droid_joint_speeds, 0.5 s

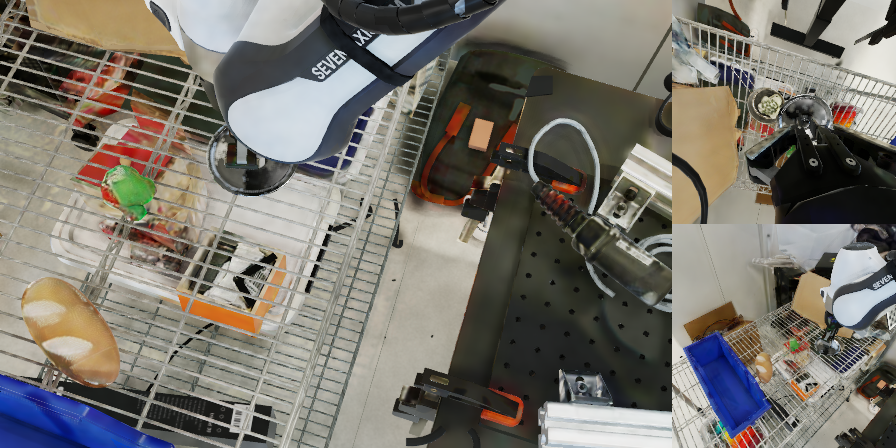R joints -1 29 1 -118 -1 149 -20, 597 -2 117, 2 0 -100, -34 94 0, 18. Camera 360 366 842, 16 -40 -90, -93 -37 0

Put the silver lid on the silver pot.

[-0.11, 0.10, -0.01, 0.13, 0.01, -0.02, -0.13, 1.00]
